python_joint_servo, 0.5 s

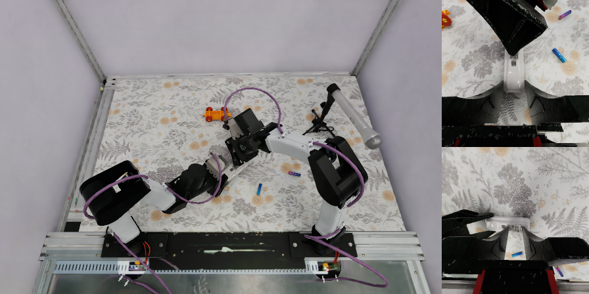R joints 36 104 67 -25 -12 3, 293 -39 44, 24 44 -86, 62 -75 -21, 33. L joints -52 95 21 48 -3 -2, 235 17 19, 59 -67 -44, -75 -66 1, 46. Camera -179 -5 954, 50 3 -86, 0 -100 -3
right.servo_j([0.636, 1.815, 1.165, -0.444, -0.213, 0.057])
right.gripper.move(0.033)
left.servo_j([-0.908, 1.661, 0.370, 0.831, -0.047, -0.035])
left.gripper.move(0.046)

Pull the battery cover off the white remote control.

right.servo_j([0.649, 1.737, 1.132, -0.484, -0.240, 0.067])
right.gripper.move(0.032)
left.servo_j([-0.911, 1.678, 0.351, 0.770, -0.048, -0.038])
left.gripper.move(0.001)
